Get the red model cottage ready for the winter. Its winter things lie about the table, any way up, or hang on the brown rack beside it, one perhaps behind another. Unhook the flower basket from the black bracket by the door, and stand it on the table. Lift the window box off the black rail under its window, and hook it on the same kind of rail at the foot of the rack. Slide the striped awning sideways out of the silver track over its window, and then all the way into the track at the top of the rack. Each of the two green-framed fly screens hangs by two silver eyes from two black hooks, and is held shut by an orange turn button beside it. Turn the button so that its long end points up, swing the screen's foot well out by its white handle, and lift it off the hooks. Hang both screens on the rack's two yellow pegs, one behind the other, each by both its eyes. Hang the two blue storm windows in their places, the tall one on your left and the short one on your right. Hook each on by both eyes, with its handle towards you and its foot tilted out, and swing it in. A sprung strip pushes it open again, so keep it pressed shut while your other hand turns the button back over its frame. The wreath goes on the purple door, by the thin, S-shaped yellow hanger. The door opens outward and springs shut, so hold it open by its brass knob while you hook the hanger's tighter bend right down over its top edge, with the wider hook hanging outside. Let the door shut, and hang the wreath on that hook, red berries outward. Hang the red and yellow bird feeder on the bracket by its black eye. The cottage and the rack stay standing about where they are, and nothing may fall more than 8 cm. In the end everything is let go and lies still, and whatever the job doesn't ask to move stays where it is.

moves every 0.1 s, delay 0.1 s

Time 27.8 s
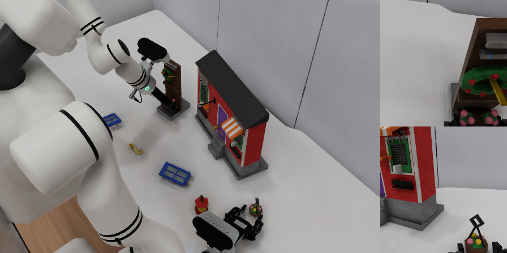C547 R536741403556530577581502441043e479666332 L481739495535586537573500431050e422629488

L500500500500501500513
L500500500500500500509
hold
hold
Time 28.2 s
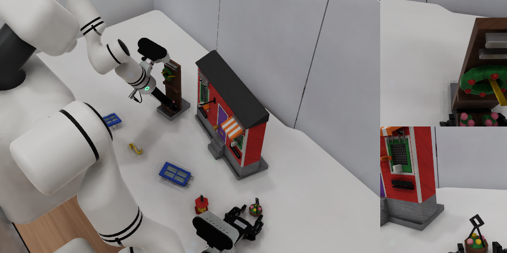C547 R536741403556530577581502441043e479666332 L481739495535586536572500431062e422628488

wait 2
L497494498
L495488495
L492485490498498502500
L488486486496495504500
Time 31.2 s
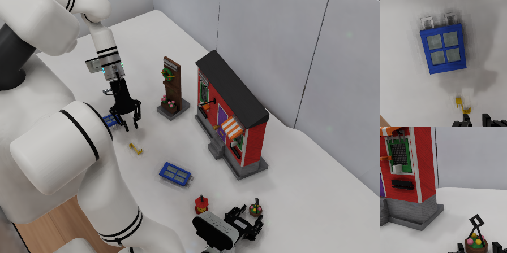C547 R536741403556530577581502441043e479666332 L455733464527578443592497539023e393636495

L497495497498496502500e497493504
Le502494503
L501500502
hold
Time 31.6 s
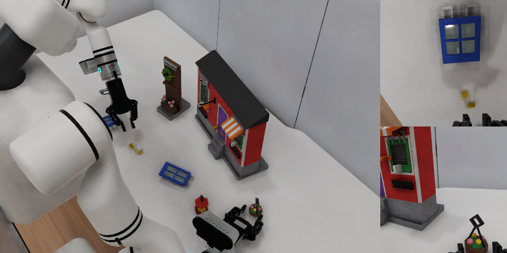C547 R536741403556530577581502441043e479666332 L454731463528577442590501544023e391634496

hold
R498493497500500501500 L500505500500498500500
R496486494499500502500 L499509499500496500500
R494475489499500504500 L497514497500494500500
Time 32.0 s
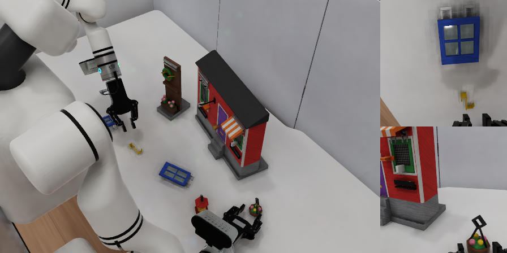C547 R535740402555531577581501442043e480664327 L454732463529577443589500545023e391635496

R492468487499500505500 L496517496500493500500
R493472489499500505500 L495515496500494501500
R489473495501501505495 L497511496500496501500
R485470500502501505495 L500509496500498500500
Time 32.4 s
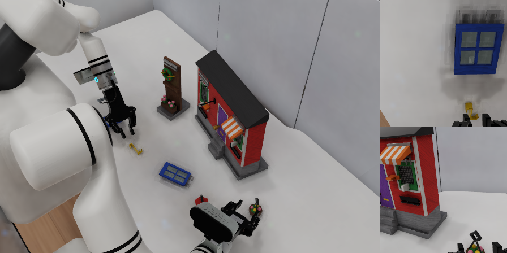C547 R532729399553536577581505442043e480655309 L453738462534577446585500553023e387638494

R483469503502500505495 L500508496500498500500
R483475511504500505495 L500508497
R480480520507501505495e493501498 L501507496
R480483524507501505495e493506503 L502507496
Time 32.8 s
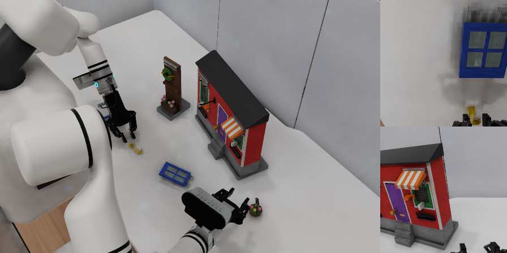C547 R525719401551536578580513441036e476651302 L454741460535577446584500555023e387639493

R480489529508501505495 L502507496
R483494533508502505495 L502506496
R483496534508502505495 L502506496
R485498535507502505495 L501504499501500500495
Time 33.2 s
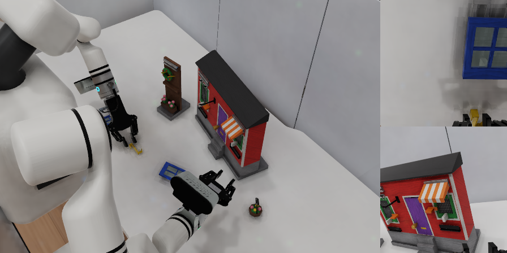C547 R518715413550532580578524442030e473655306 L454743459535577446583500555023e388641492

R488501536506503505495 L501502500500500500495
R489502536506503506495 L500500500500500500495
R490503536506504506495e494517530 L500500500500500500495
R492504537505505507495e494516532 L500500500500500500495
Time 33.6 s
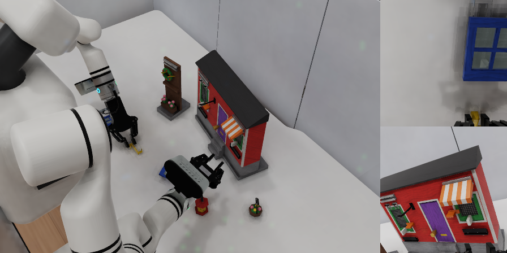C547 R514716426552529580573534441024e468663316 L455744458535577447583500555016e389642492

R490503538504504507500 L500500501500500500495
R493503538503505508500 L500500500500500500495
R496505538502507509500 L500500499500500500495
R496504537502507509500 L500500499500500500495
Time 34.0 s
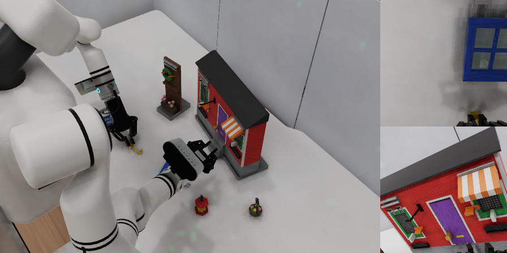C547 R511719440555532577565542437020e464668329 L455744459535577447583500555010e389642492

R497503536500508511500e502506539 L500500500500500500495
R500503534498509513500e532501543 L500500500500500500495
R499498529498506509500 L500500500500500500508
R500496522498504504500
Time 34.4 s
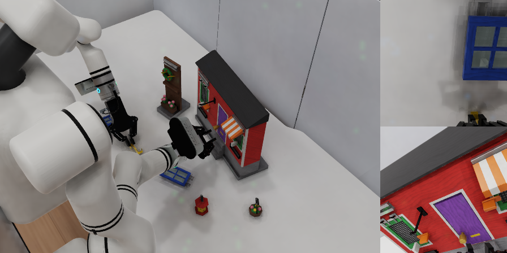C547 R511722452558543569549550429020e466670343 L455744458535577447583500555009e389642492

R500498511499502503500e517496518
R499497506
L500492500
L500484500
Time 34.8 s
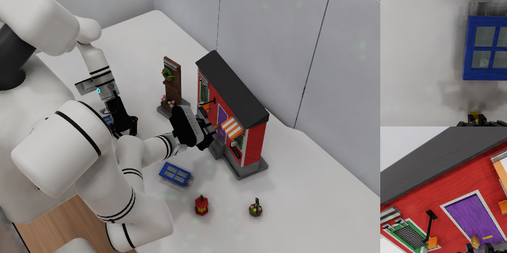C547 R511721456558546567545550427020e473669350 L455743458535577447583500555010e388641492

L501483501502503498500
Re515496506 L503485502505505497500
Re518495508 L507488502508508495500
R501497501 L510489502511512493500
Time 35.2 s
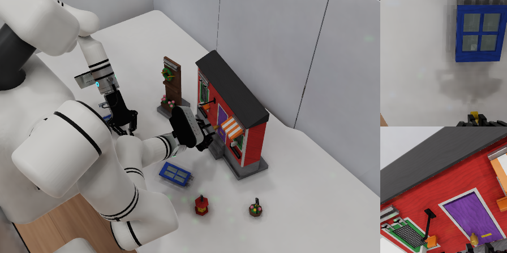C547 R511722456558546567545551427020e475668351 L456737458535578448586496551010e387636495

L511490502512514492500
L512490502512514491500
Re515494509 L511490502512514492500
Re516493510 L511489501512514492500e512479507
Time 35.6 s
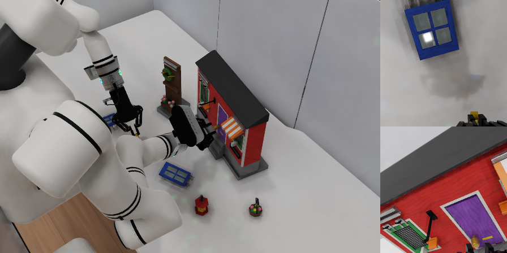C547 R511721456558546567545551427020e477668351 L460733459534582455592479532010e389630498

R502498501 L512489502513514491500e513478507
L512489502513514491500
L512489501512514491500
Re510495507 L512489502512514492500
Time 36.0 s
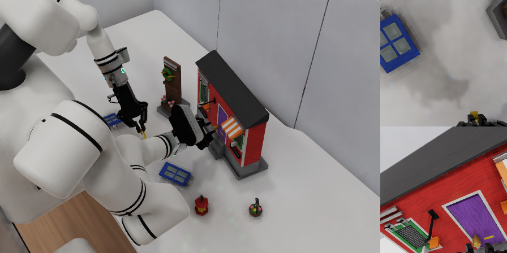C547 R511721456558546568546550427020e480667353 L464729459537585463593464508010e394622500

Re511495508 L512490502513514492500
L513489501513514491500
L512489500513515491500
L512489501513516491500
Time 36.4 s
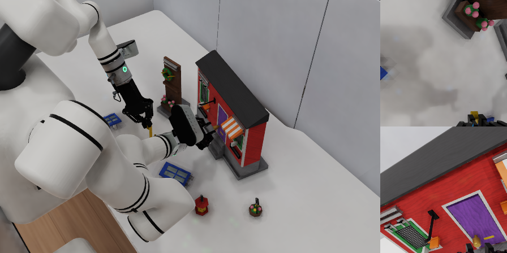C547 R511721456558546568546550427020e482666354 L469725460540587471588454484010e399616501

L512489501513516491500
L511489502512514492500
L511490502512514492500
Re505497505 L511490502512513492500
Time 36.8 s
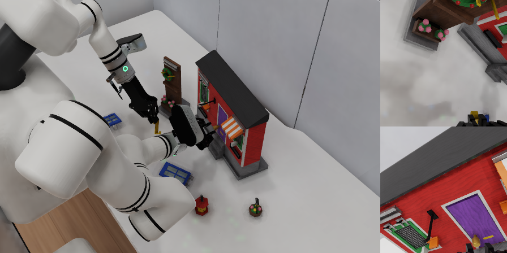C547 R511721456558546567546550427020e483665355 L473721461545586478575449457010e399615501

Re506497505 L511490501512513492500
L511490500512514492500
L511490500512514492500
L511490500512513492500
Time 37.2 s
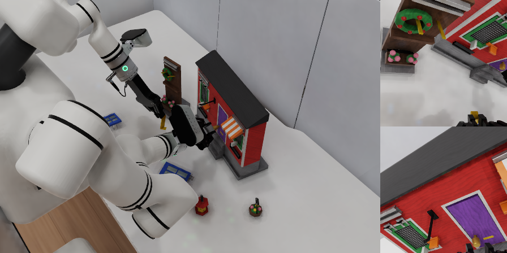C547 R511721456558546567546550427020e484665355 L478717462552584483558451435010e398616501

L510490500512513492500
L511490501511513492500
L511490501511513492500
L511490500512514491500
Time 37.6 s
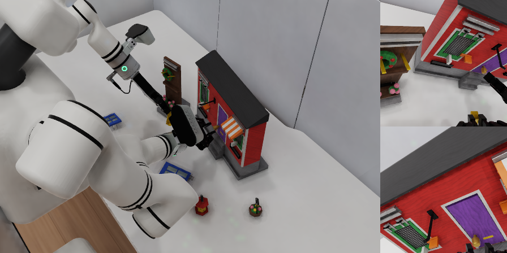C547 R511721456558546567546550427020e484664356 L483712462559580487538459417010e397618501

L511490500512514491500
L511490500511513492500
L511489500511513492500
L511489500512513492500
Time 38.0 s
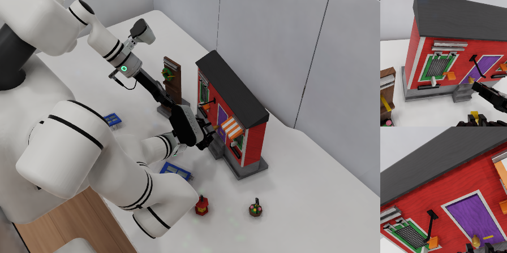C547 R511721456558546567546550427020e484664356 L488708463566575488516471406010e396619501

L511490501512513492500
L510490500510512493500
L507494501506508495500
L505495502506506496500
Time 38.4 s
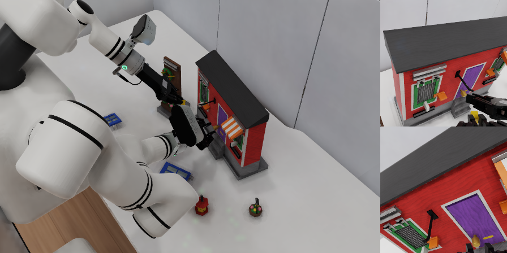C547 R511721456558546567546550427020e484664356 L492704463571569487495486401010e395619501

L505495501506506496500
L506494500506506496500
L505496501505506497500
L505496501505506497500
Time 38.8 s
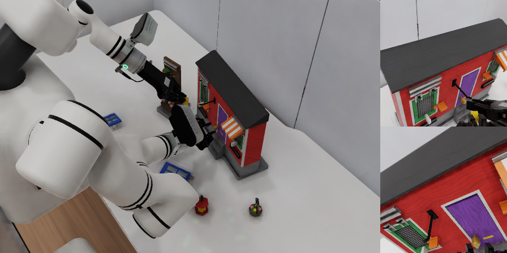C547 R511721456558546567546550427020e484664356 L494702463574566486487494401010e395619501

L505495501505506496500
L503497500503503498500
hold
hold
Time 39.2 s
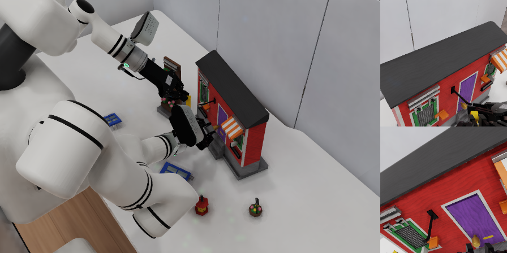C547 R511721456558546567546550427020e484664356 L495701463575564485481500402010e394619501

hold
hold
R503502502 L500500500500500500504
R505505505
R507505507
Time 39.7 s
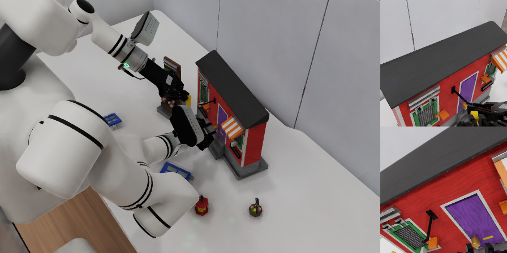C547 R512722456558546567546550427020e484664356 L495701463575565486481500402010e394619501

R505504508
R504504508
R503504508
R501502505500500500494
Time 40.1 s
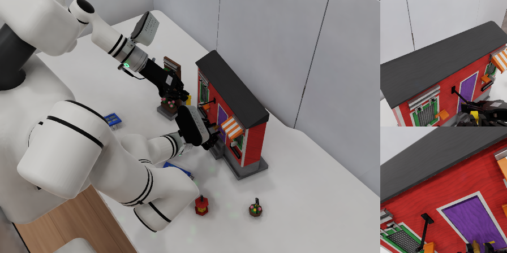C547 R515724459558546567545550426020e484664359 L495701463575565486481500402010e394619501

R499500503500500500494
R498499502501500500490
R499499501500500500491
R499500500500500500493e502498503
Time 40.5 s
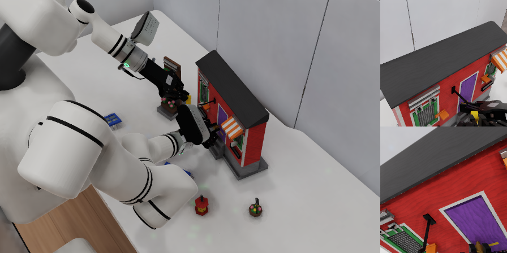C547 R515724460558545567546550427012e484664360 L495701463575565486481500402010e394619501

R500501500500500500493
R500501500500500499495
R500501500500500500495
R499501499499497500504
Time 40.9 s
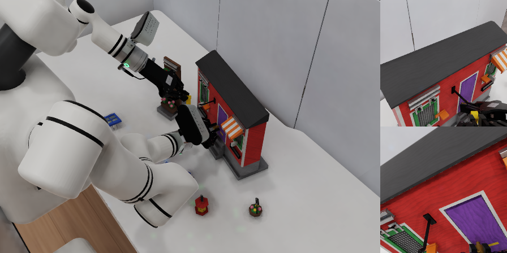C547 R515724460559545567545551427012e485663360 L495701463575565486481500402010e394619501

R498501499499494500500
R497500498500489500500
R496500497500486500500
R496501495500484500500
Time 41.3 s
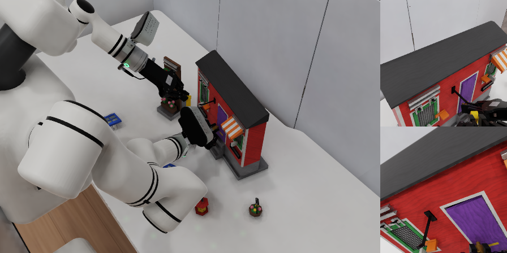C547 R514724459549545574555550433012e491661355 L495701463575565486481500402010e394619501

R496501495500483500500
R496501494499483500500e516491474
R497501494499483499500e511492475
R497501494500483500500
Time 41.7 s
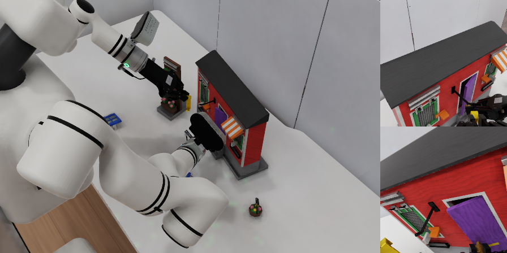C547 R513724458533545583568550446012e498657347 L495701463575565486481500402010e394619501

R497501494499483500500
R498501493499483499500
R498501493499483499500e525475509
R499501494499482497500
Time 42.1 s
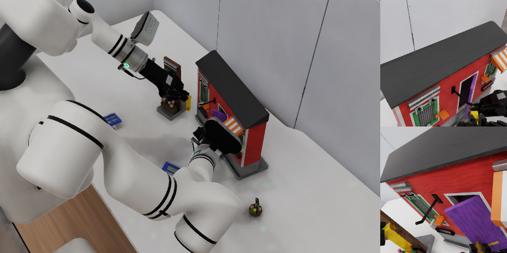C547 R511724455512545588576553463012e503652343 L495701463575565486481500402009e394619501

R500500494499481496500
R500500495499481496500
R500500495500483496500
R501500496500487498500
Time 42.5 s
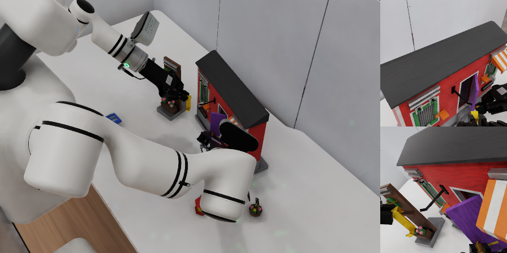C547 R511724453491545589584551483012e511643351 L495701463575565486481500402009e394619501

R501500498500491499500
R501500500500495499500
hold
hold
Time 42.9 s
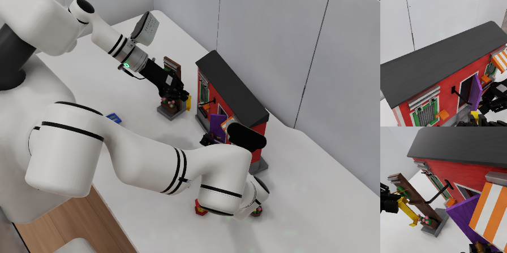C547 R511724451481545587586550492012e510644354 L495701463575565486481500402009e394619501

hold
L499500500499499501500
L498499501498497502500
L495503496498497503500
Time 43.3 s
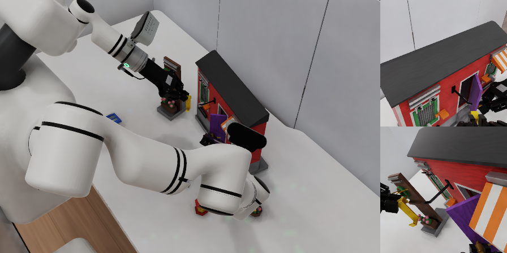C547 R511724451481545587586550493012e510644354 L495701464575565486482499402009e395619501

Re497505494 L491508490498498504500
Re497506492 L494514477500504500500
L500515471502509496500
L500513476501507497500
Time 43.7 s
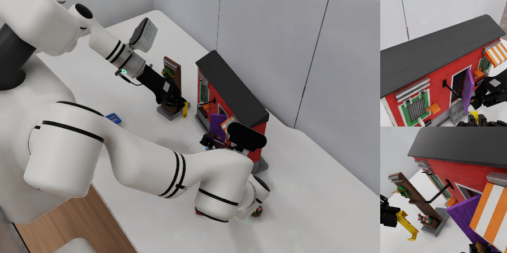C547 R511724452481546587586550493012e509645352 L493704458574566484480499402009e396621500

L509502488500502498500
L516495494
L518493497500499498500
Re497504495 L515494497
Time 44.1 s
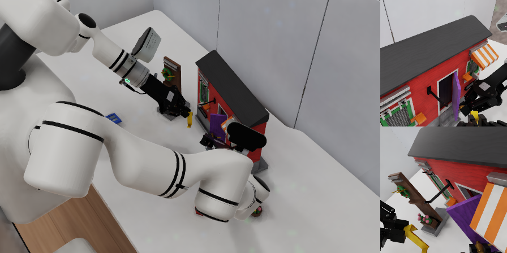C547 R511724452481546587587550493012e509645352 L497705453575564482476501403009e398626499

Re497504495 L511496497
L506497498
L505498500499499500500
L506497501
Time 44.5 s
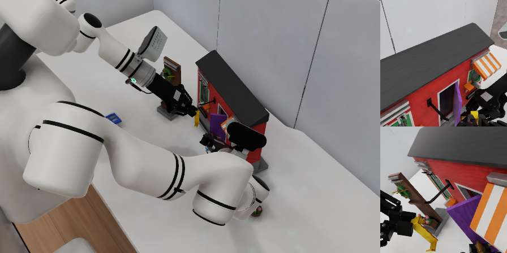C547 R510724452481546587586550493012e508646352 L501704452576563482476501403009e401626498

L507495500499498500500
L507495500
L506496500499498500500
L505497500
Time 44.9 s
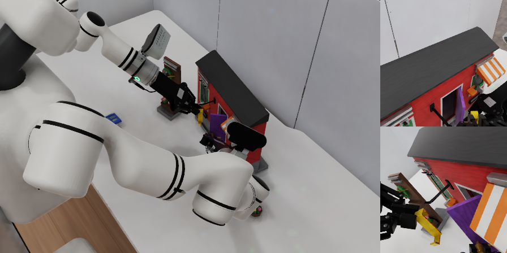C547 R510724452481546587586550493012e508646352 L503702453576563483479500402009e403625498

L502499499
hold
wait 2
L500500499500498501500
L500499499500497501500
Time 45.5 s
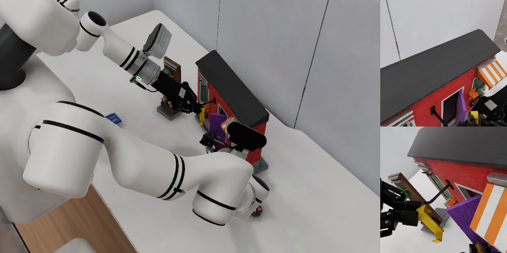C547 R510724452481546587586550493012e508646352 L504702453576563484480500402009e404625498

L500498497499497501500
L500499498499496501500
L506500499
L511501499
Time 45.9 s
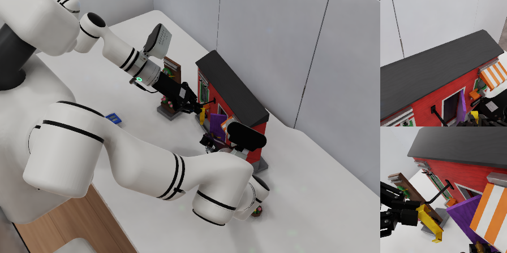C547 R510724452481546587586550493012e508646352 L505702452576564487484498401009e406626497

L516500500
L518500498
L516501499
L513502501
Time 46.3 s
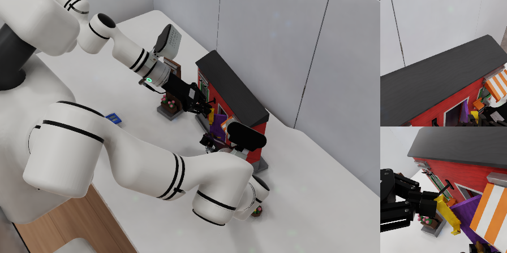C547 R510724452481546587586550493012e508646352 L511702452576563487485498401009e410626495

L507502501
L504503501
L504505502
L502506503
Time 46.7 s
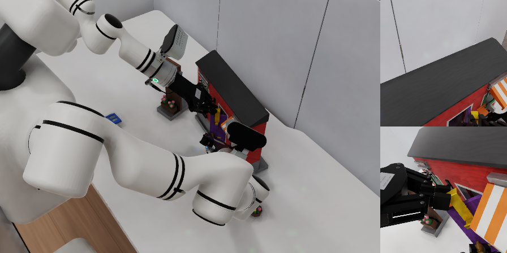C547 R510724452481546587586550493012e508646352 L514702453576563487485498401009e413626494

L500505501
L499505501
L499505501
L499506501
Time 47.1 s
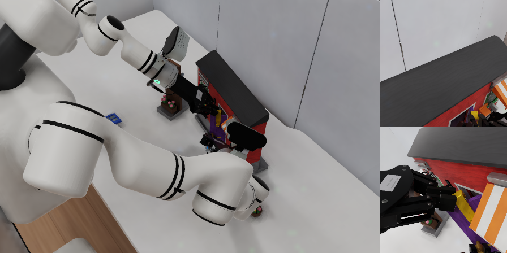C547 R510724452481546587586550493012e508646352 L515704453576563487485498401009e413627494

L499507501
L499507500
L499506500
L499504500
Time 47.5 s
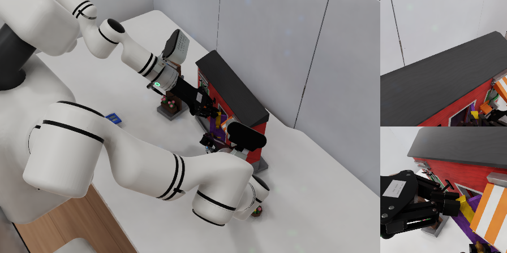C547 R510724452481546587586550493012e508646351 L515706453576563487485498401009e413628493

L499502501
hold
hold
L499501501501499500514
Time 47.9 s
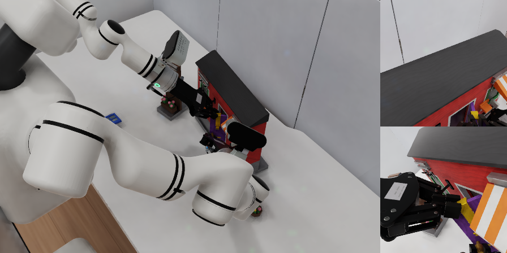C547 R510724452481546587586550493012e508646351 L515706453576563487485498401009e413629493

L499501501501499500514
L500501500500500500510
hold
hold
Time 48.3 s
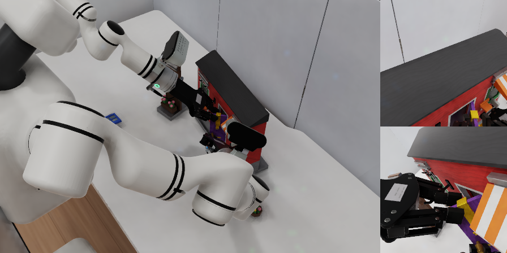C547 R510724452481546587586550493012e508646351 L515707453576563488485499401022e413629493

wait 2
L495496501
L490492502
L483491508
L477492514501501501500
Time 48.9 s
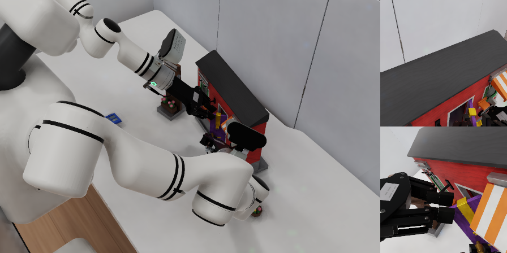C547 R510724452481546587586550493012e508647351 L512705453576563487485499401022e410628495

R501500501501503500500 L472493519501502501500
R501500501502505500500 L469494520500502500500
R500500500502504500500 L476497515
R501500501503507500500 L481498512500501501500
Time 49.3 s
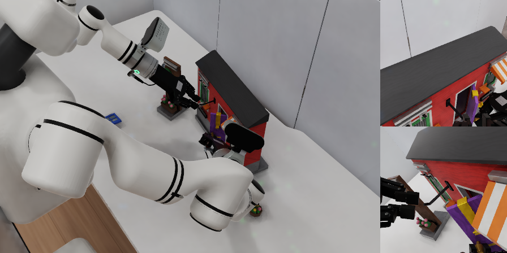C547 R510724452484544588586550490012e507648349 L501702460576564486483500402022e400623499

R501500502504510500500 L483494510
R501500503505513500500 L489497508
R501500503505515500500 L496500502
R501500503505516501500
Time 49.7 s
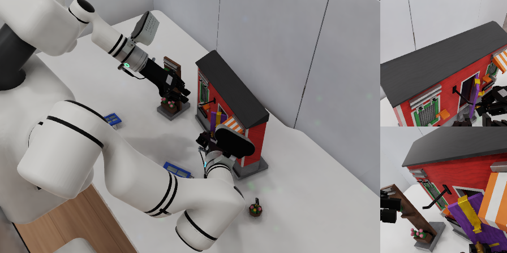C547 R511724454498539592585549481013e501654343 L495701464575565486482500402022e394620501

R501499503505515501500
R501500503505515500500
R501500503504516500500
R501500504503516501500
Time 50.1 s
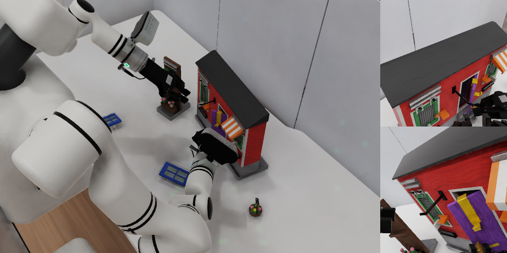C547 R511724455518533593581548467013e486664339 L495701464575564486482500402022e394620501

R502500504502516502500e456515508
R502500504501516502500e455511512
R502500504500516503500
R503500504498516505500
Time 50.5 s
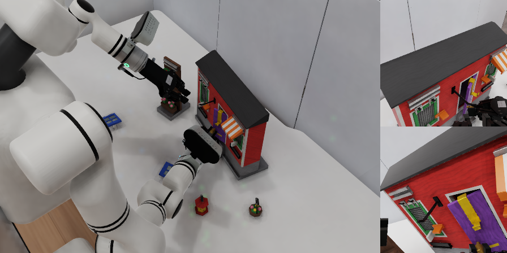C547 R512724457538532587573548451012e469670342 L495701463575564485481499402022e394620501

R503500504497516507500
R504500504495515507500
R504501504493515508500e524495522
R504500504494513507500e524494522
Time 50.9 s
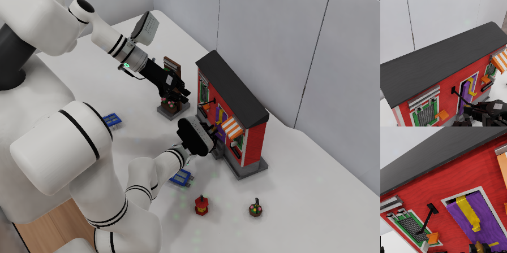C547 R514724459551539577558551436012e469670347 L495701463575564485481499402022e394620501

R503499503495508505500
R502499501498503502514
R501499500500501500510e505498504
R502499500500501499507e505498503
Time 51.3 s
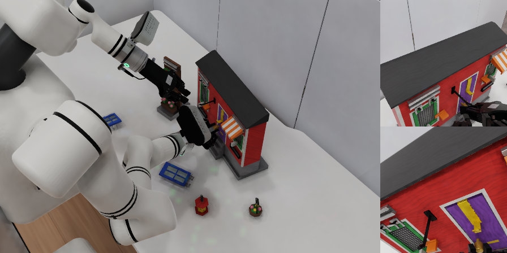C547 R514725460555546570548551428018e474668353 L495701463575564485481499402022e394620501

R505498499
R505499497
R503499498
R500497496
